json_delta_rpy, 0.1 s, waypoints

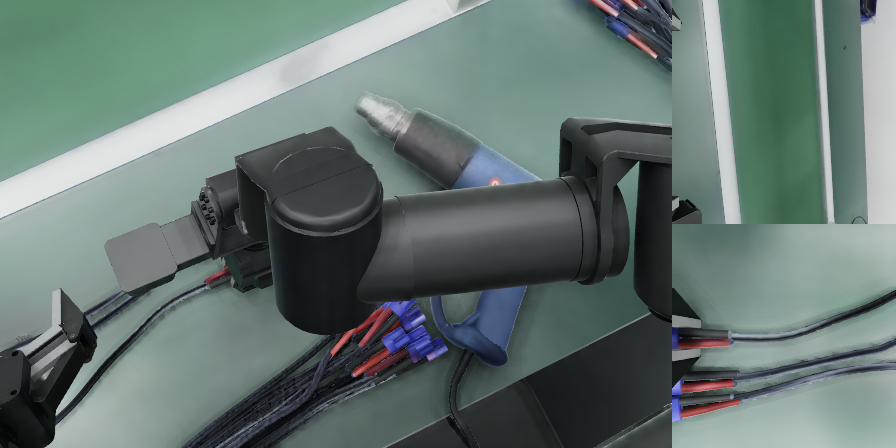R 353 48 18, 0 22 -97, 100 -1 -1, 16. L 356 227 222, 81 -11 -58, -13 -99 1, 107. Camera 162 33 845, 22 -11 -97, -44 -90 0

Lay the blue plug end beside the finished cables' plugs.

{"right": {"position": {"x": 0.3, "y": 1.4, "z": -1.5}, "rotation": {"roll": 0.1, "pitch": -0.2, "yaw": 0.0}, "grip": 0.00}}
